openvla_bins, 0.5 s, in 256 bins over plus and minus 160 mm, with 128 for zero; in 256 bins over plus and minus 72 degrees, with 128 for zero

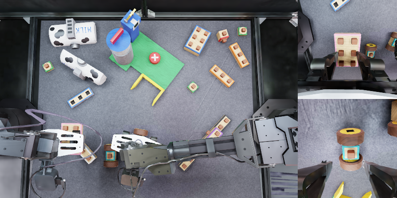R -27 134 766, 6 -2 100, -98 -20 6, 52. L -238 120 676, 0 13 99, 100 0 0, 45. Camera 844, 0 -12 -99

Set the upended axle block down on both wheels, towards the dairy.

180 114 76 126 128 157 254 136 130 114 128 128 128 0
